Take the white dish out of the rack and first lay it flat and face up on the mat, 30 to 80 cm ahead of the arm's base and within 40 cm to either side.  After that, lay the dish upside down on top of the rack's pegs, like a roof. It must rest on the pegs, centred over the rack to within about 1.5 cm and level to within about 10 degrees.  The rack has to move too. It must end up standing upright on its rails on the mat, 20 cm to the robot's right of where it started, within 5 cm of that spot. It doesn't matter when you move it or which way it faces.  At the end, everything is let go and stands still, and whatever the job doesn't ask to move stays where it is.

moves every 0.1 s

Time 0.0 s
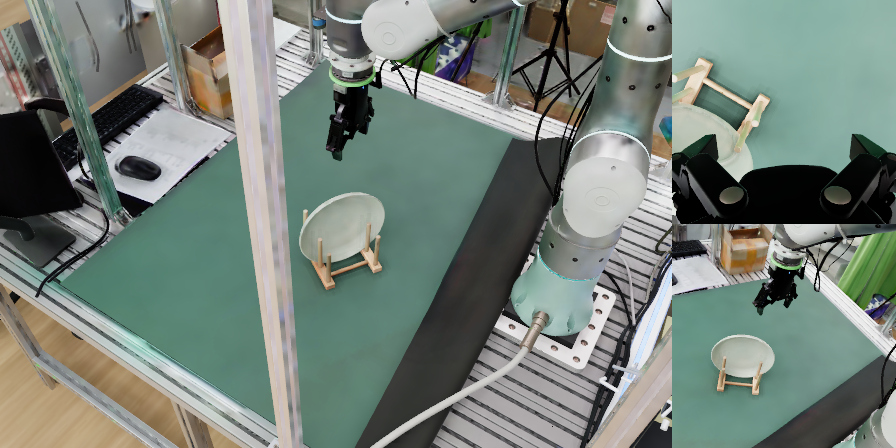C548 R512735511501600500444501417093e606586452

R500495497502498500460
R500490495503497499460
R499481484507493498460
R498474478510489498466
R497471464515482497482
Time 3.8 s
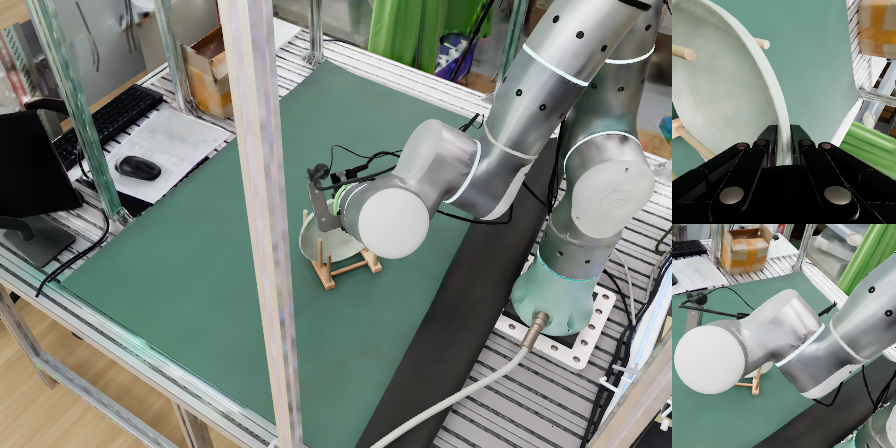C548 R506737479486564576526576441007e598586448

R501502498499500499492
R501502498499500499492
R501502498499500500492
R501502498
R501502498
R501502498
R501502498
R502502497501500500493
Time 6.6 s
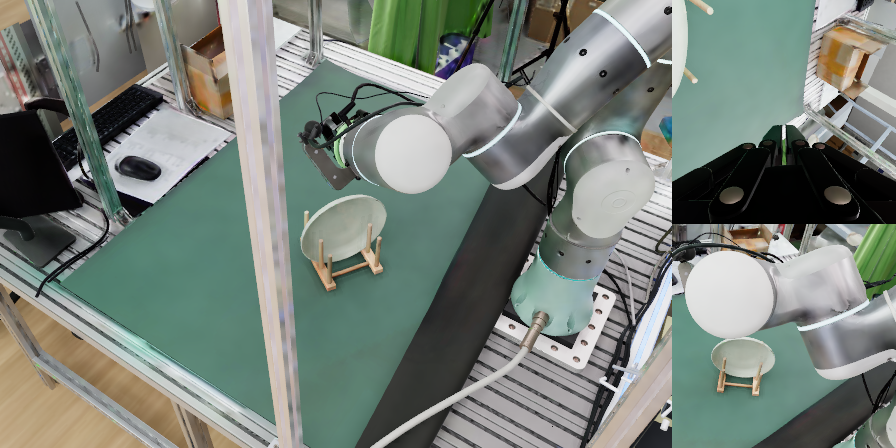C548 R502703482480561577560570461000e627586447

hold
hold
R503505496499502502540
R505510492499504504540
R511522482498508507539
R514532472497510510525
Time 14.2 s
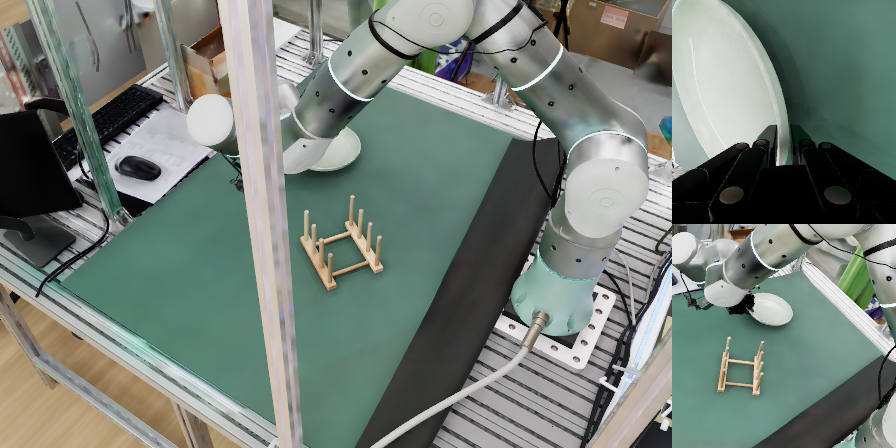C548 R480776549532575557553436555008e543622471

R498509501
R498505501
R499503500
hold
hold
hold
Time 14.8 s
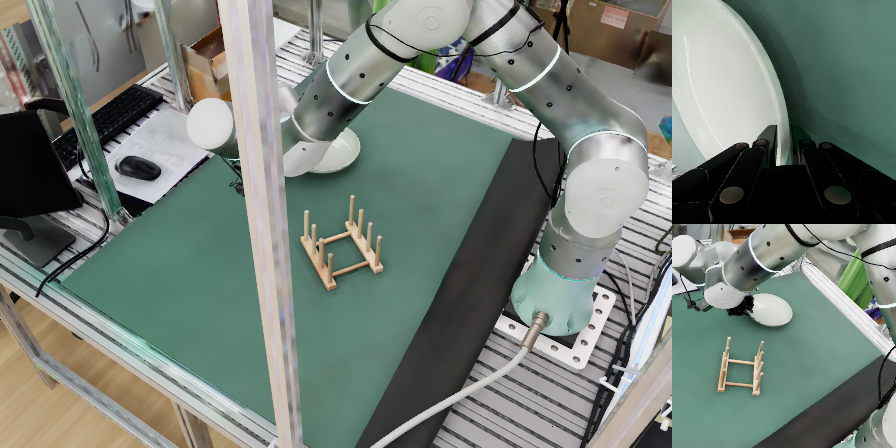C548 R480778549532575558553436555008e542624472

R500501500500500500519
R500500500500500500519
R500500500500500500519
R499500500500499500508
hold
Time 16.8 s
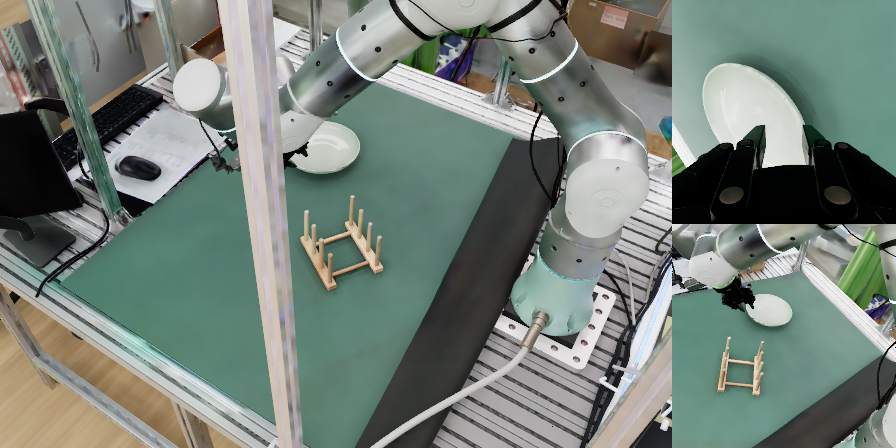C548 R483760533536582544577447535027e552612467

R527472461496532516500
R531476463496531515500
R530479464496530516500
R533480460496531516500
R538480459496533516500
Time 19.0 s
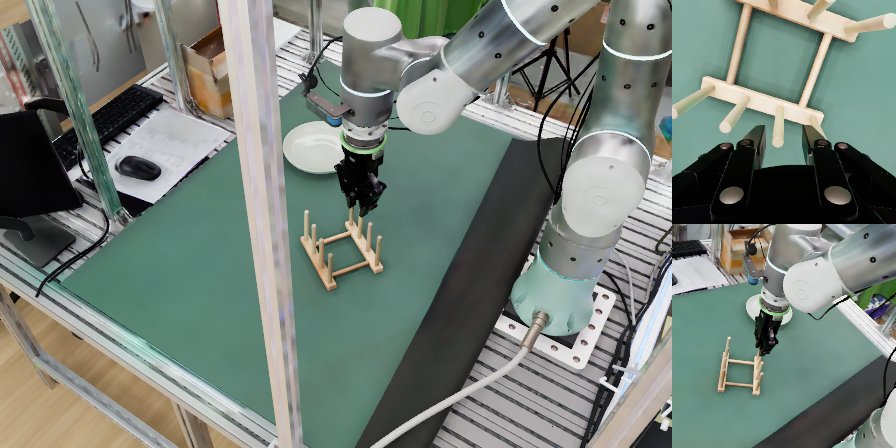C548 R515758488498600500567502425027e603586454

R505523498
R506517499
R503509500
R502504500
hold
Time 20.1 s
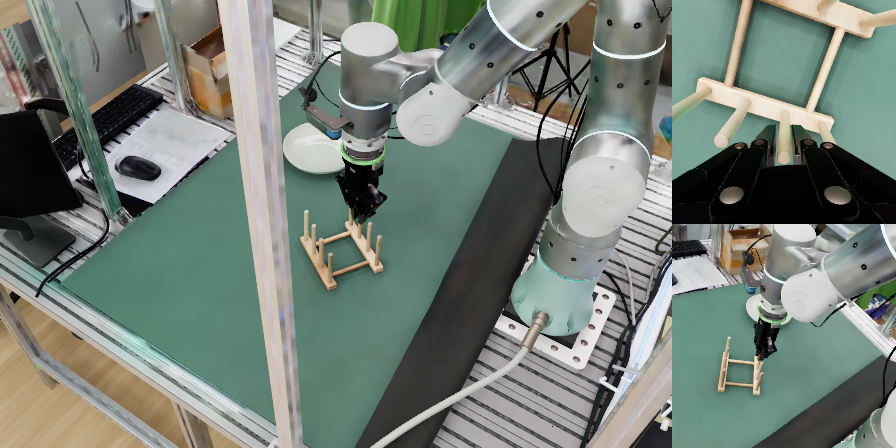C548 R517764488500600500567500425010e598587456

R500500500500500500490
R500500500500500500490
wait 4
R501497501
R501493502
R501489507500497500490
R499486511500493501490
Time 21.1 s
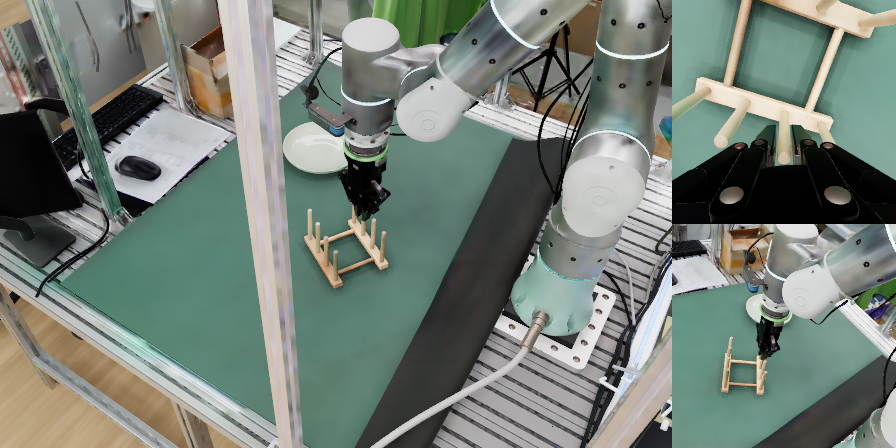C548 R518762489501600500570499428010e599587456

R499487521500487501490
R501489529500480501490
R503493536500477501490
R505496539500475501490
R507499539500475501490
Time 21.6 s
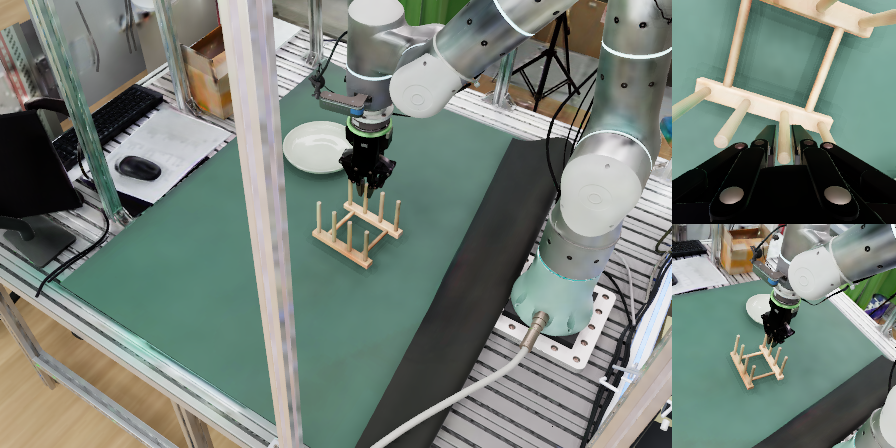C548 R521758504500600500594500467010e601587458

R506500537500476501490
R507500538500476500490
R507499539501474500490
R506499541501474501490
R506500539500475500490
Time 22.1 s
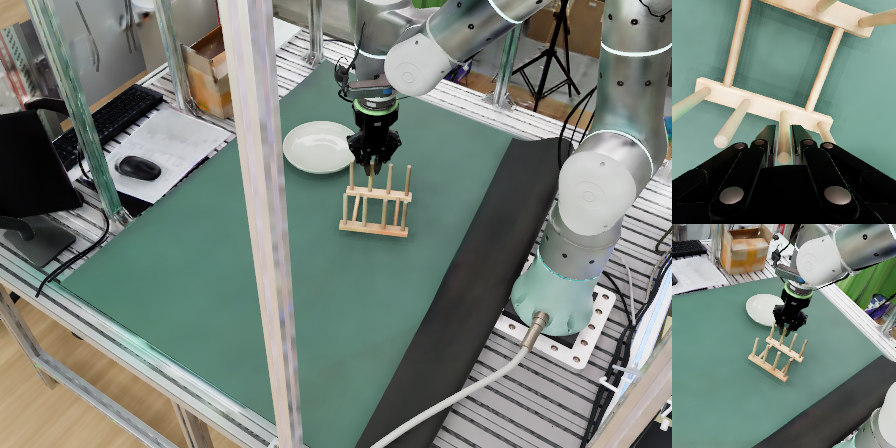C548 R525758522500600500598500519010e599589463

R506505535500481500490
R503508531500486501490
R503511520500492500490
R502511513
R500508506
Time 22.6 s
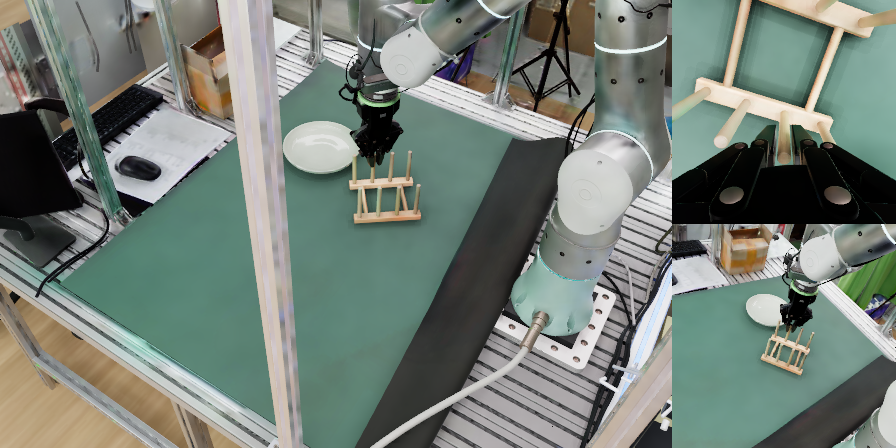C548 R527763532500600500593500537010e595591470

R500505503
R500502502
R500501502
R499501502
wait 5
R500501501500499500516
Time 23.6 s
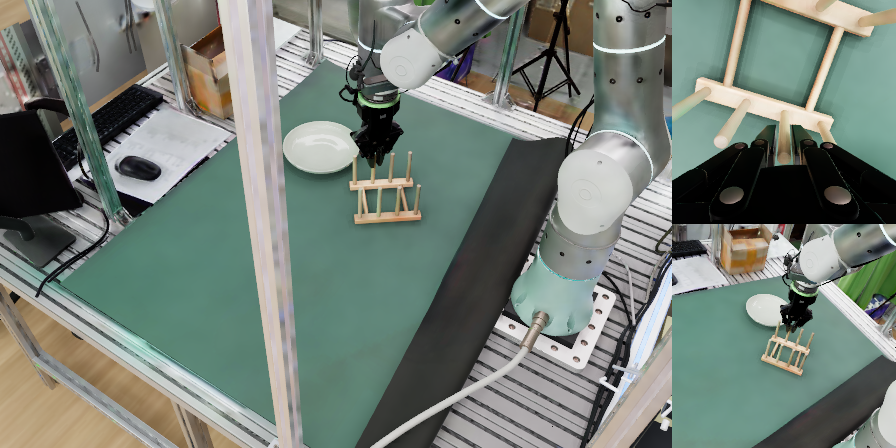C548 R527763532500600500593500537010e595591471

R500501501500499500516
R499501501500500500516
R499500501500500501506
hold
hold
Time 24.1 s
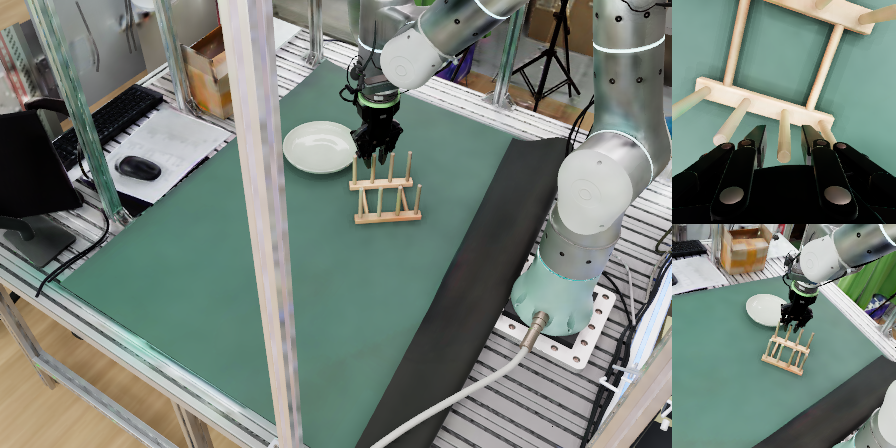C548 R527764533499600500593501537025e595591471

hold
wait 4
R500496500
R500492500
R498481501
R495473503502500500500
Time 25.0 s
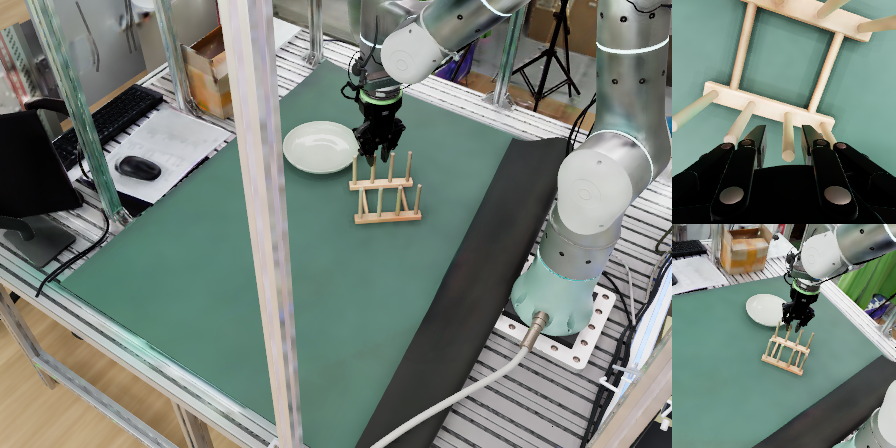C548 R528760532500600500593500537025e597590469

R484467510507501500500
R477466513510501500500
R464475517516500500500
R457482525522501500500
R453499522525499499500
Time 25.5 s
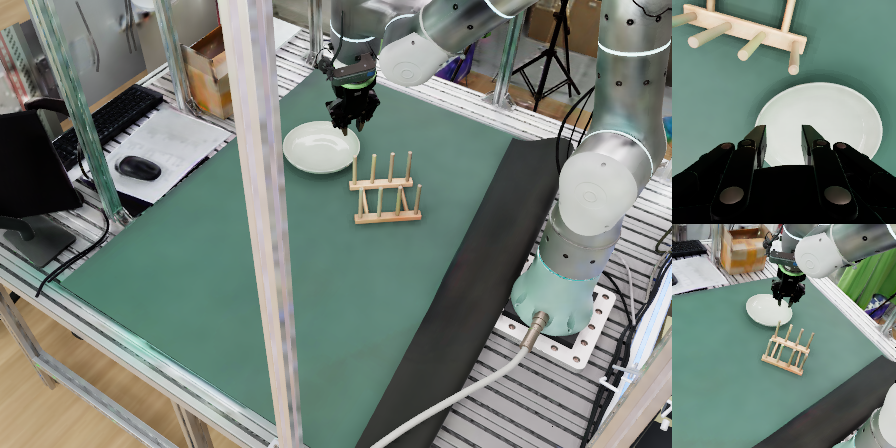C548 R510745544499596530595491531025e595590463

R454512524526500497500
R458522526526501495500
R456522532527502496500
R452521535527502497500
R449521535527502497500
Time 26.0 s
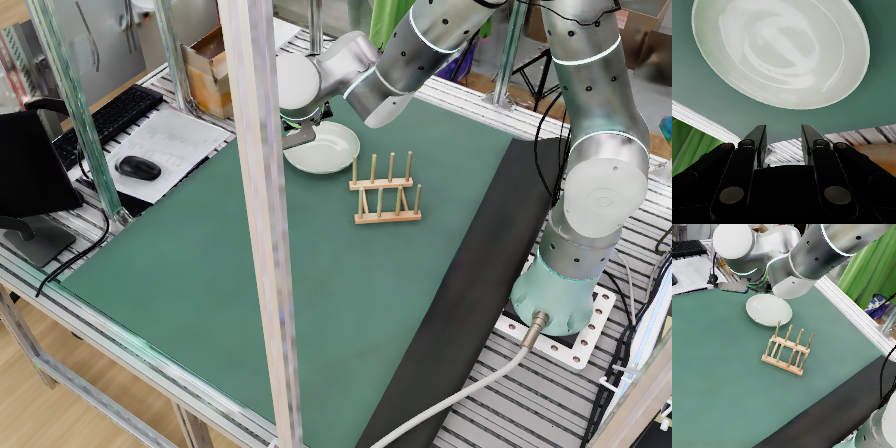C548 R486751559505570571595475517025e567601465

R452526531524501496500
R454530525522500497500
R465532520518500498500
R473534515514500497500
R485525510508500498500
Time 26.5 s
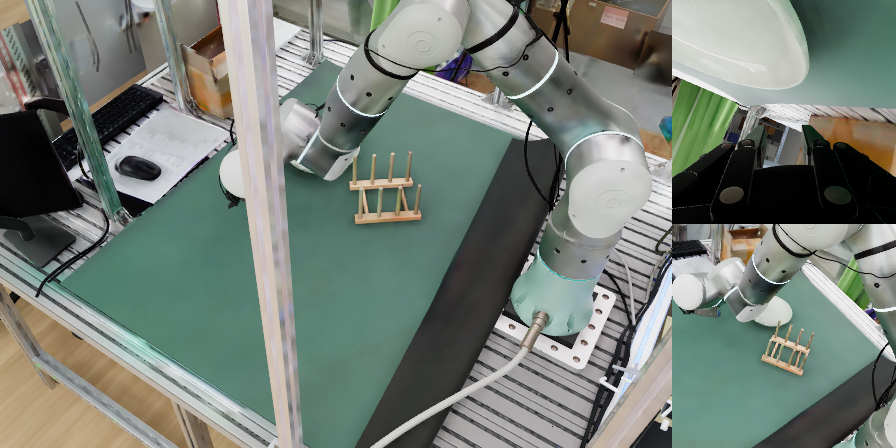C548 R470764569509545589594468507025e538623462

R492517504504500499500
R497505503
R498500502
R498499501
R498499501
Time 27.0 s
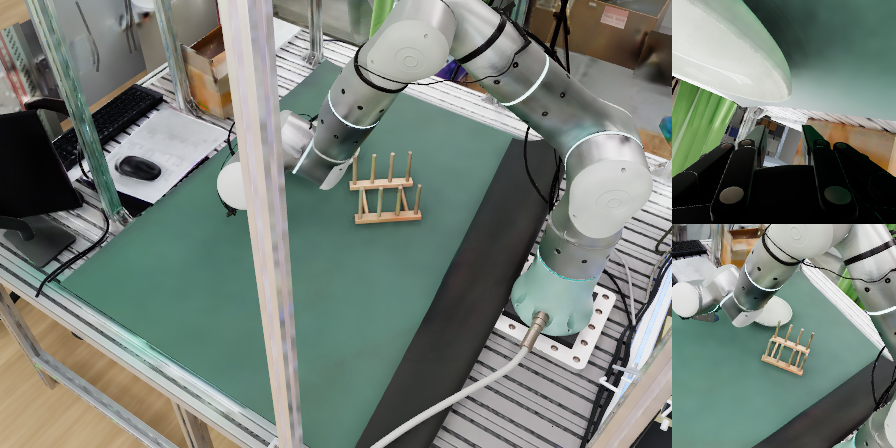C548 R469767570509543590594467506025e534628461

R499499500
R499499500
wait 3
R504508500
R508515500
R511522500
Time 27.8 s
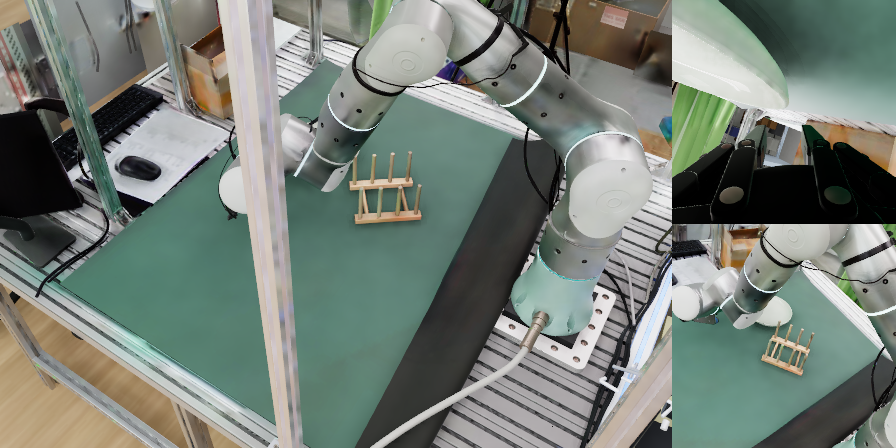C548 R470770570509542590595468505025e533630461

R513525500
R511520500
R509514501
R505506501
R503502501
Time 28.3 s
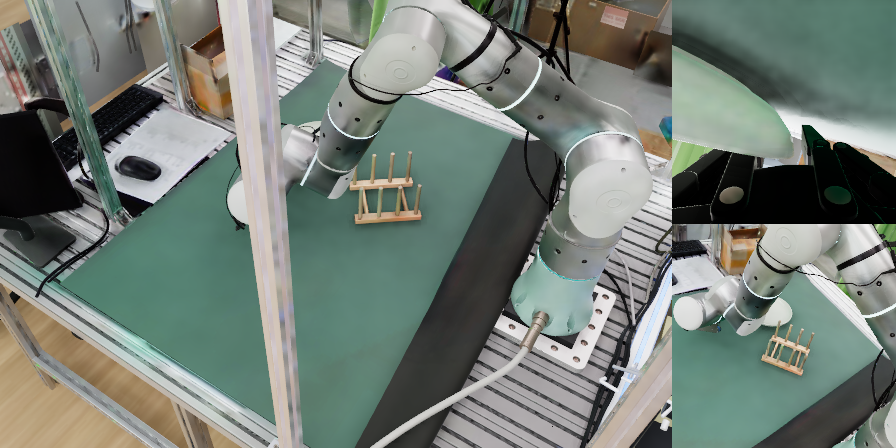C548 R473777569509542590594467506025e531633462

R502501501
R502501501
R502501501
hold
hold
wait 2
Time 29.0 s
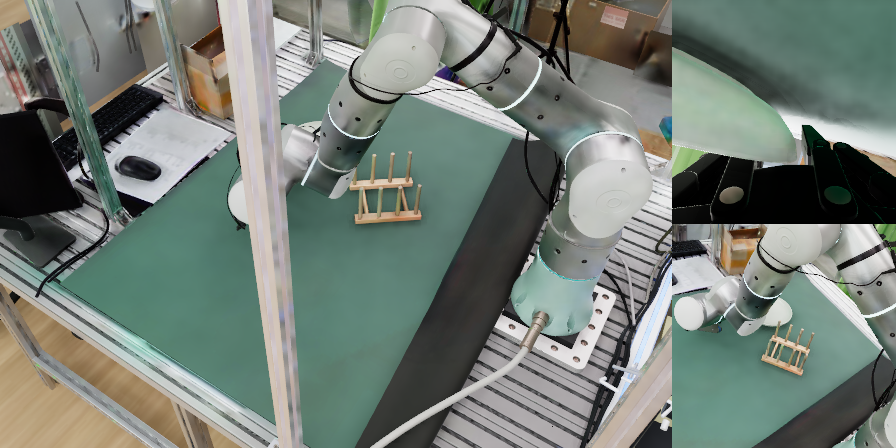C548 R473777569509542590594467505025e531633462

R500500500500499500474
R500500500500499500474
R501499501500500500475
R501499499500500500482
R501500499500500500483
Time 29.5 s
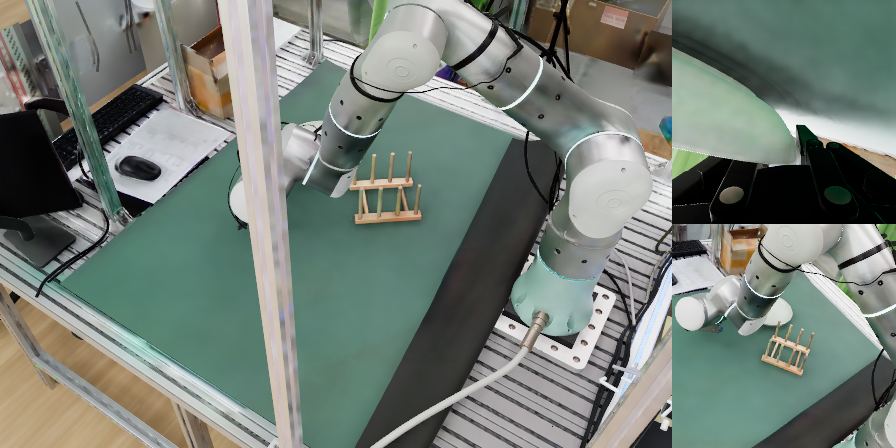C548 R473776569509542590594467506017e532632462

R500500499500500500483
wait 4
R500496499
R500492500500500501490
R501481499500502503490
R500472499501503505490
R500459497502507509485
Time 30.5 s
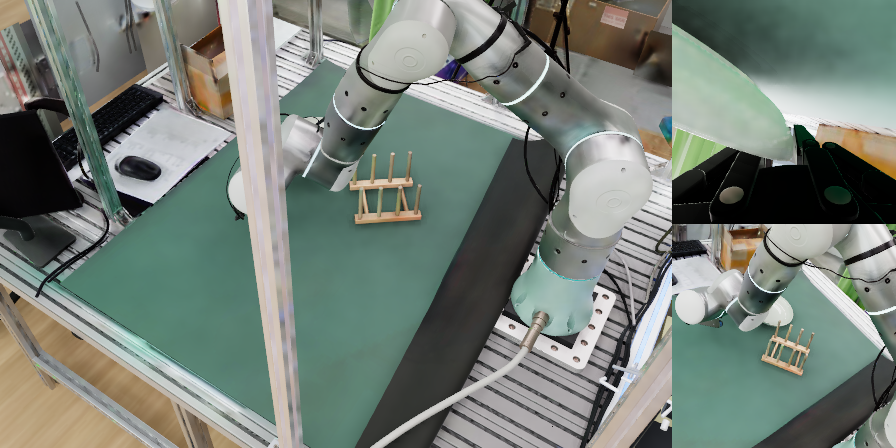C548 R476768570511541590596472501011e535627461

R500451493504509512487
R500444485508513520490
R502443480511517525492
R506446475514519528493
R508447473518521532493
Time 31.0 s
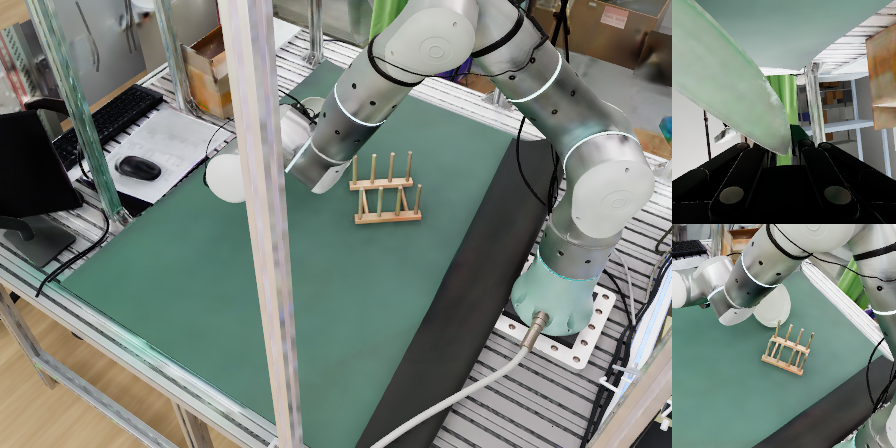C548 R484742564527530591592518467007e539620451

R510452470520521533493
R509456469522521534493
R514465468526519535493
R516475467529518535493
R521488465531515532493
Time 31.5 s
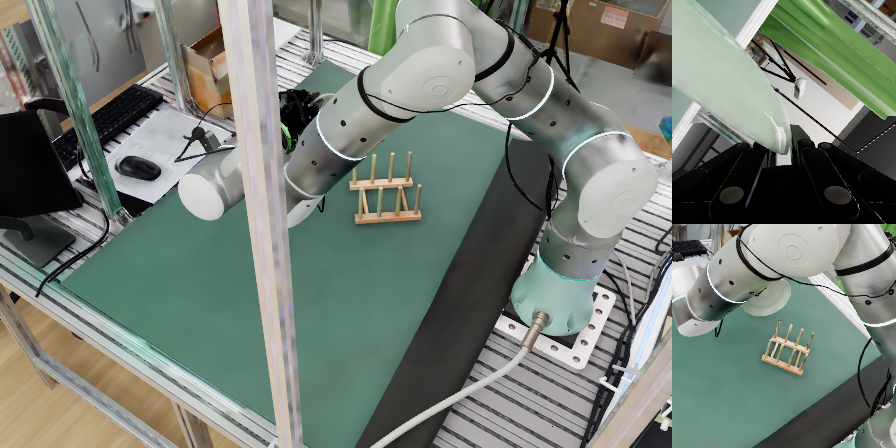C548 R496725547549512586541584465007e534625436

R520495466533513531493
R522500466532512529493
R522501467533512529493
R522503466534508529493e487541460
R522507465534505529493e492538458
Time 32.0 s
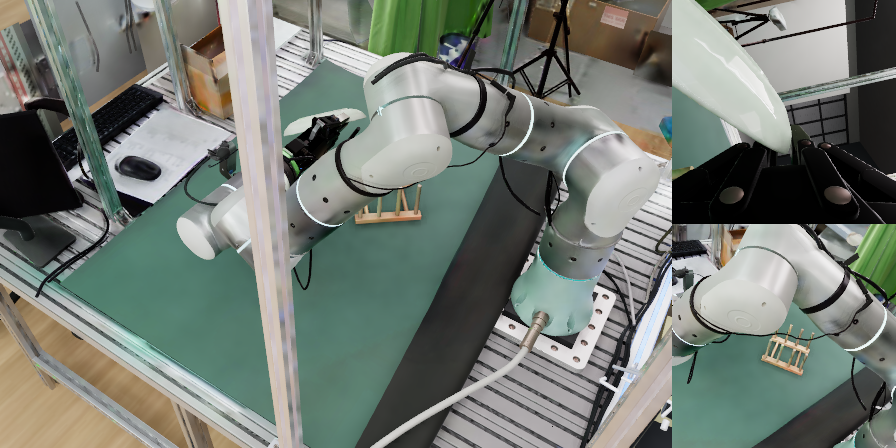C548 R512728529566495575482596522007e526642419

R522507466532503524493
R521507470529502522493
R514505480521501515493
R507501487513500508493
R501498495507499504493
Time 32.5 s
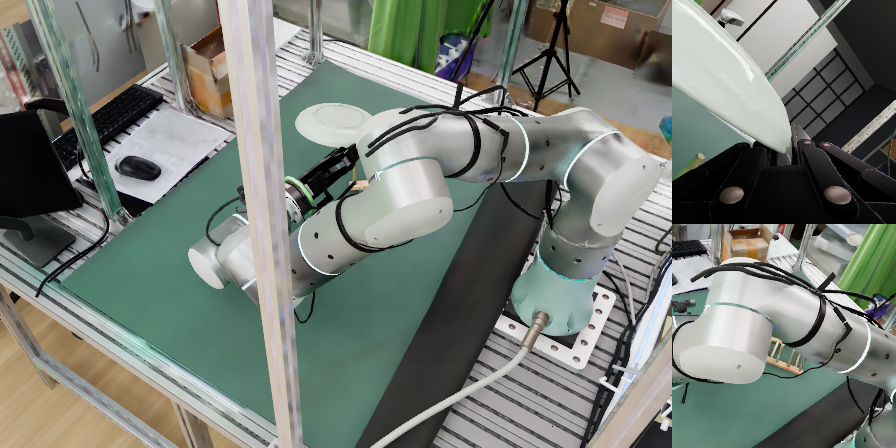C548 R521732517571488569458571556007e525654406

R498497499
R498497501
R498497501
R498498501
R498498501
R499498500
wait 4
R507500497
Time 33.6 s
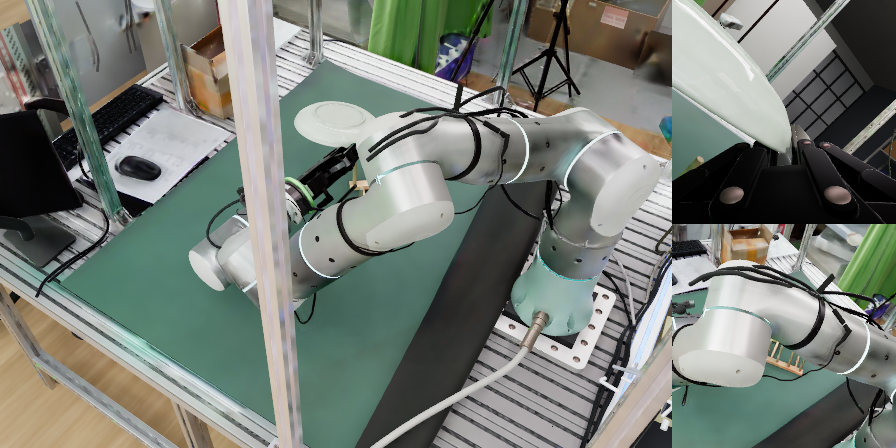C548 R521731517571487569457570557007e526653405

R514501493499501500493
R531502484498501498493
R544503477
R550504473498500497493
R548505475497501497493
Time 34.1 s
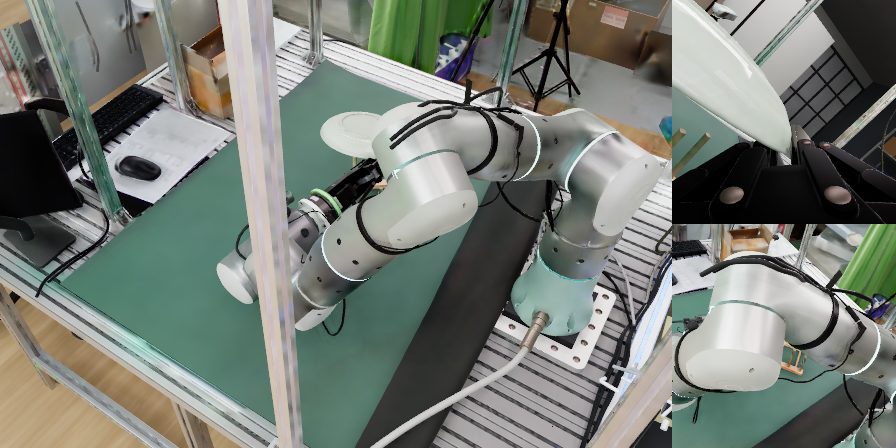C548 R537733508572487569458571557007e530647400

R540512480498501498493
R532518485
R520523490
R512525494
R505522497
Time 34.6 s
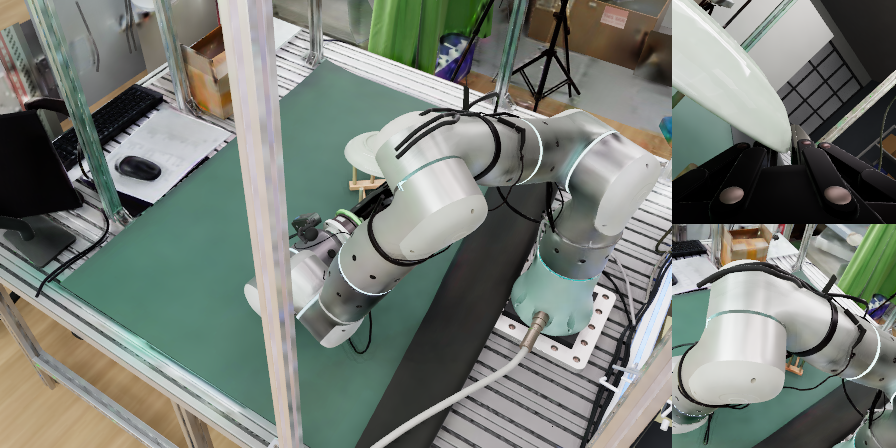C548 R548742502572487568459572556007e532647397

R502519499
R501513500
R501509500
R501505499
R501503499
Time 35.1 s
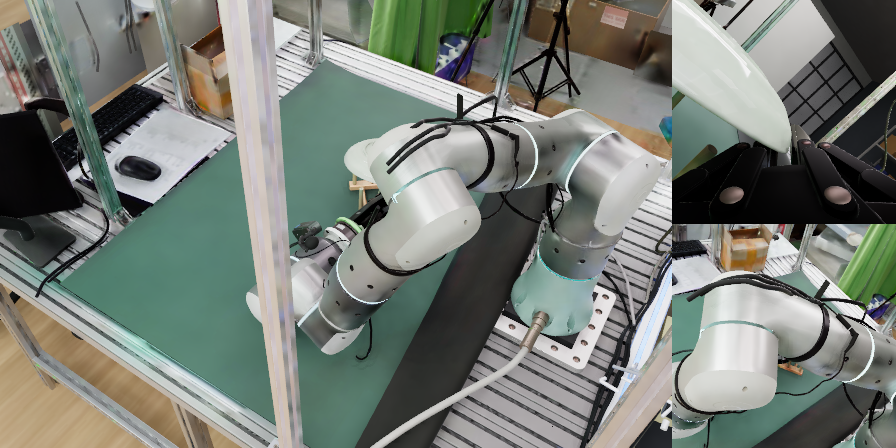C548 R548746502572487569459572556007e530652396

R502502499
R502502500
R501502500
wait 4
R501503499500500500514
R501505499500500501507
R501509498501500503507
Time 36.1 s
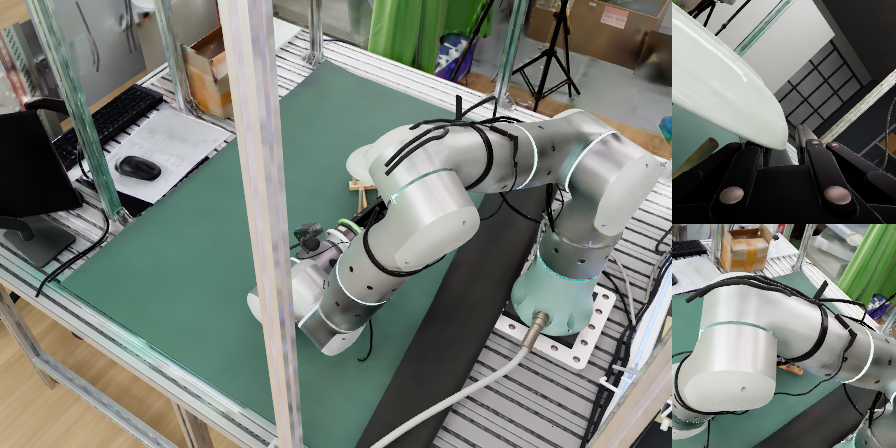C548 R549748501572488568459572556015e530652396

R500511498501500505500
R500512498501500505500
R500512498502500505500
R499511499502500504500
R499511499501499504500
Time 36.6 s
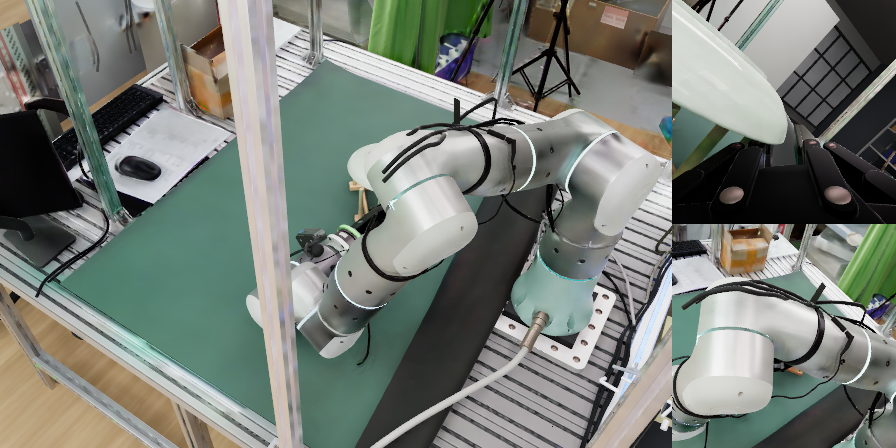C548 R550754500573492568453567558013e530654396

R499509499501499504500
R500505499
hold
hold
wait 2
R500502498500500502510
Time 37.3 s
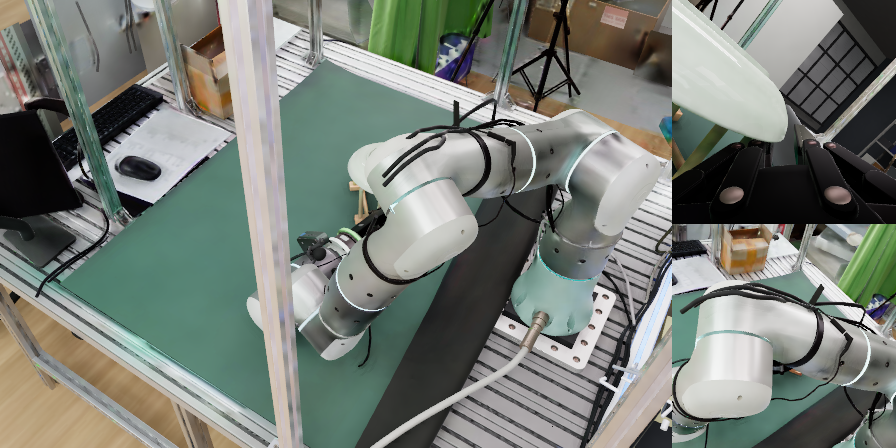C548 R550757500573494568451565558014e530655395

R502504496499500503510
R505506491497501503509
R507507486497502503500
R508505472498505502500
R509502461498508501500
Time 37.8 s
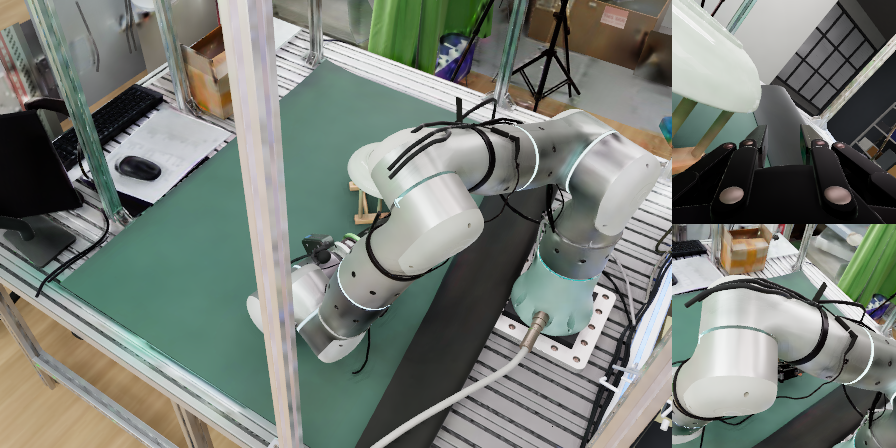C548 R554758492578499563452564560023e531652395

R503503465498506501500
R499503473499504501500
R499502485
R498502495
hold
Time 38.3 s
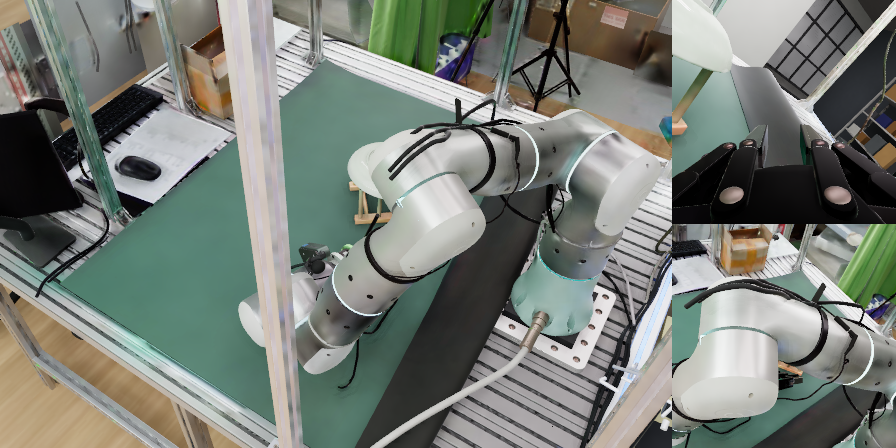C548 R555759483581500559455564562023e531652394

hold
hold
hold
hold
hold
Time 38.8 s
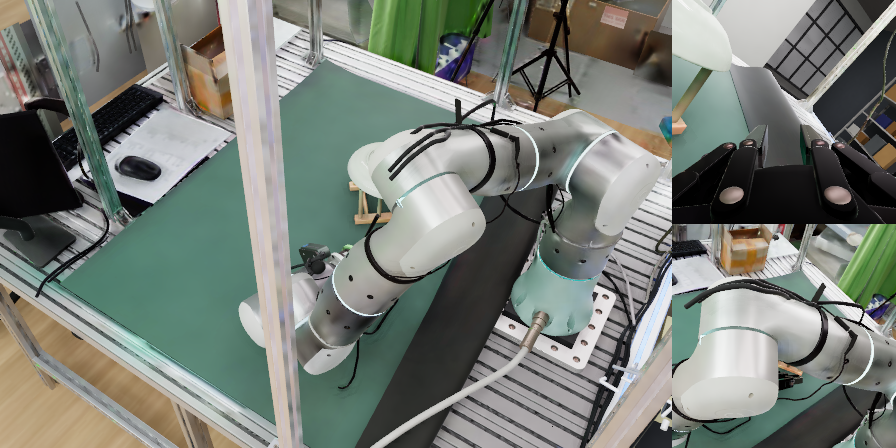C548 R555759483581500559455564562023e531652394

hold
hold
hold
hold
hold
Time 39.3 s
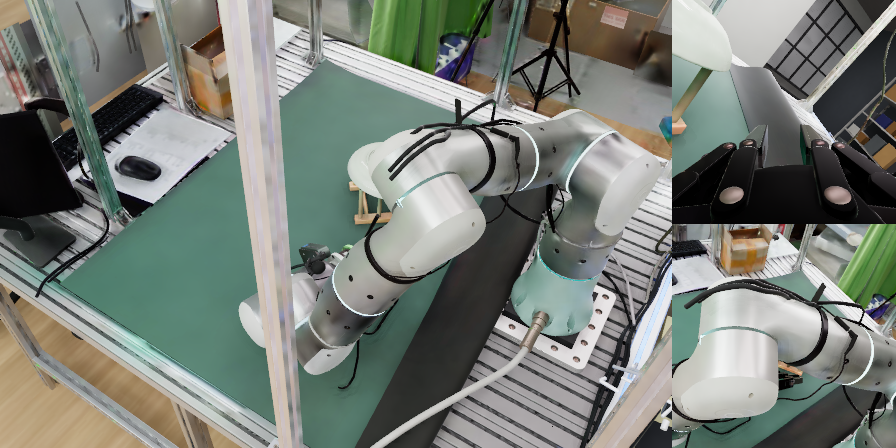C548 R555759483581500559455564562023e531652394

done
